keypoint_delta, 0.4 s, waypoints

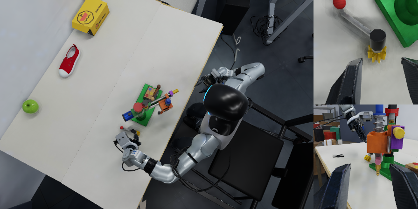R 214 1025 335, -79 -21 -58, -59 2 80, 35. L -119 1068 93, -2 80 60, 81 -34 48, 37. Camera 1159, 0 97 24, 100 0 0

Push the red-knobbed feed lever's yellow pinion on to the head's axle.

R500500500503500496497501504 L500542531503498502496501498
